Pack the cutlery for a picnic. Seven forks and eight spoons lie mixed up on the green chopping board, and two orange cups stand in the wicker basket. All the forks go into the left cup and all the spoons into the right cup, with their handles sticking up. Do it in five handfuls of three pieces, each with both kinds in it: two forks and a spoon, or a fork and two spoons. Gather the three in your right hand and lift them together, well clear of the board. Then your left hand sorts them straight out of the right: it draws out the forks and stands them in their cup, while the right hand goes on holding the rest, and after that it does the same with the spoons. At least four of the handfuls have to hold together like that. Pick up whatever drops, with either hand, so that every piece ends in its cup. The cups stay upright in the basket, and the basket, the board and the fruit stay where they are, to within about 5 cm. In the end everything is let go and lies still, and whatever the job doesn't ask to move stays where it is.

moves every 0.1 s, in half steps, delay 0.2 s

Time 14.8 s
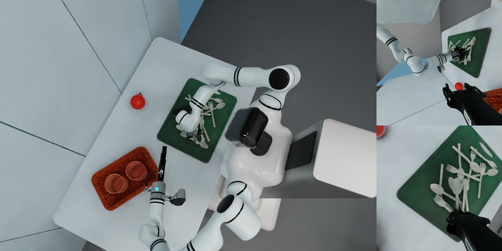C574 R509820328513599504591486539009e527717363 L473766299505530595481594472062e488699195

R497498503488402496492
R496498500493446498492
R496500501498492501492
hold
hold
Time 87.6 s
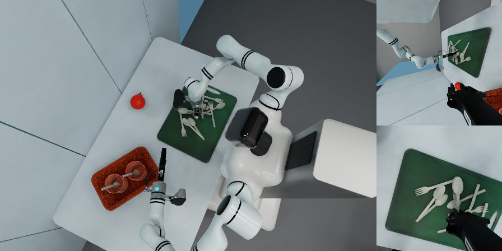C574 R512819361509600499515500599009e541711389 L473766299505530595481594472028e497707190

R474442478501510504492
R476442477501510504492
R473440474501512504492
R472438472501512504492
R483462483501506502492
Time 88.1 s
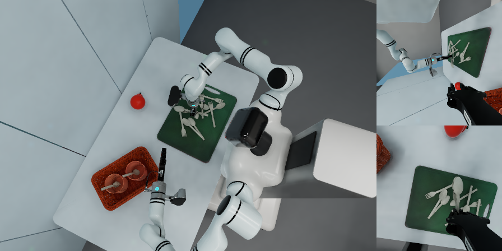C574 R507804355506600498527500596009e537703389 L473766299505530595481594472028e497707190

R483462483501506502492
R478448476503512501492
R469436469501512504492
R482460481501506504492
R483462483501506504492
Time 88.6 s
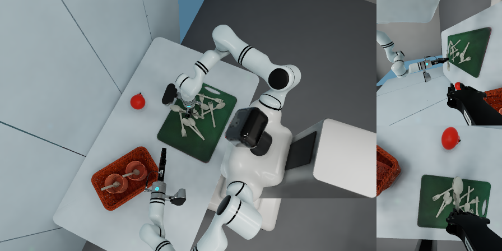C574 R501791349504600499537500593009e532697387 L473766299505530595481594472028e497707190

R478448476501512502492
R469438469501512504492
R481462484501508504492
R482462481501508502492
R478448476501512502492
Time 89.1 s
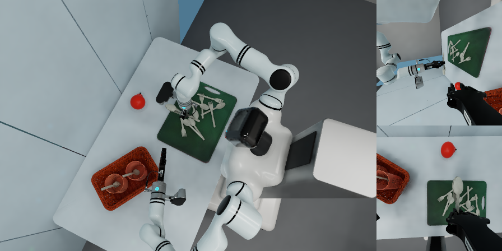C574 R496780343501600499545500589009e527690383 L473766299505530595481594472028e497707190

R472444472501512504492
R480458482503508503492 L503500507503500497500
R484466485501506502492 L504500516507500495500
R491480488500550500492 L506500534514500491500
R497494497500594500492 L509500548518500487500
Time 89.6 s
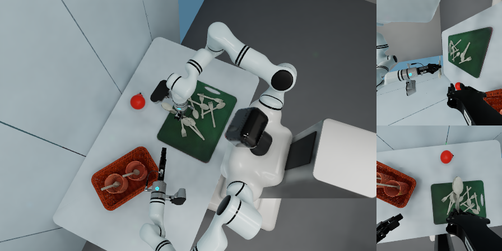C574 R492768338500600500553500585009e524685379 L473766300505528596482595474028e496710192

R500500500500596500492 L514500555520502486500
R500500500500582500492 L515500550518502487500
R499500498500558500492 L510498539515502490500
R499500498500550500492e500512500 L508498533512500493500
R499500498500550500492e501512502 L507498529511500494500
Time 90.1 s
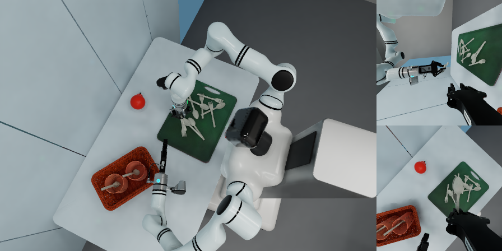C574 R491768338500600501598500522009e524684378 L475766311508512599493599489028e496721200

R502504499499542498492 L507498523511500494500
R502502499500534500492 L503498518509500495500
R502500499500528500492 L504498516505500496500
R499500498500518500492 L502498512503500497500
R499500498498534501492 L500500511503500497500
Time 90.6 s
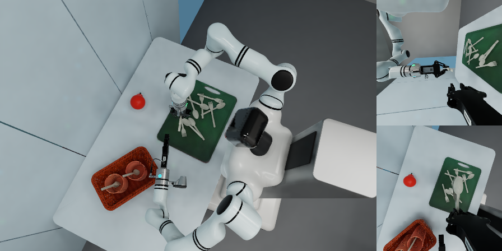C574 R492768338500600501599500484009e524686378 L476767317508504600498600496028e497727207

R500500500498554501492 L500500513506500498500
R500500500500558500492 L503498514506500498500
R499500498500546500492 L502496512505500496500
R499500498500518500492 L500498504
hold
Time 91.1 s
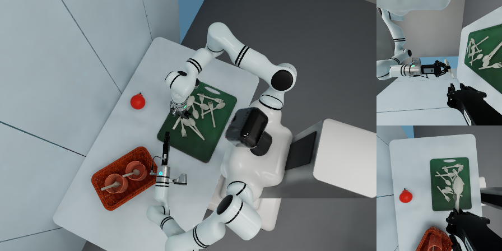C574 R492768338500600500583500444009e524686379 L477767319508501600500600499028e497729209

hold
hold
L503498507
L507498514
L515498522
L515500524
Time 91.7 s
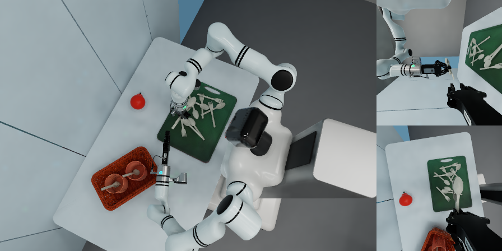C574 R492768338500600500583500444009e524686379 L477766321507500600501600500028e497730211

L516502520502502499500
L514502514
L514502514
L511502513
L511502511
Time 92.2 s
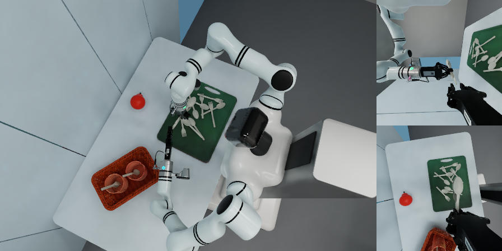C574 R492768338500600500583500444009e524686379 L480766326508499600501600501028e498731212

L510500509
L510500509
L510502509
L509502507
L505502502500500500473
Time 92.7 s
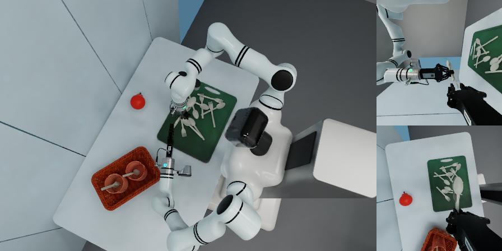C574 R492768338500600500583500444009e524686379 L482766328508499600501600501028e498732213

L502502499500500500473
L502504499498500501485
hold
hold
hold
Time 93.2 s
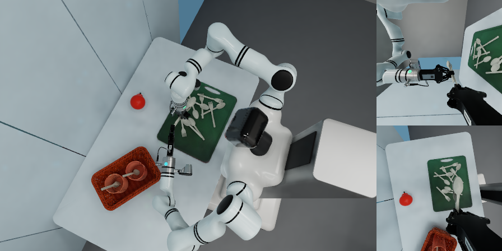C574 R491768338500600500583500444009e524686379 L482766329508499600501600501002e498732213

hold
hold
hold
hold
R500500500500500500506
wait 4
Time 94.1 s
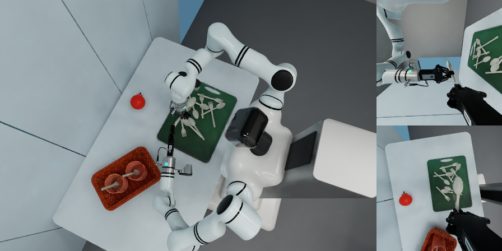C574 R492768338500600500583500444009e524686379 L483766329508500600501600500002e499732213

R500500500500500500507
L503502501
L503506501
L503512503
L501516504
L500516506
L495514498500500504500
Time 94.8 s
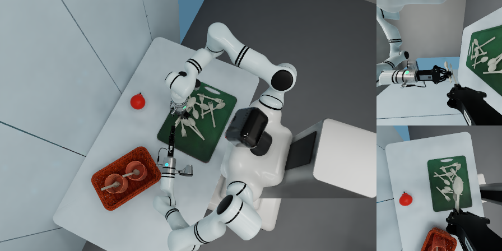C574 R492768338500600500583500444009e524686379 L483770328508501600500600499002e499733214

L489512489496502508500
R500500500500500500490 L476506471492502512500
L468500461487502516500
L462494455485500518500
L461492453484500519500
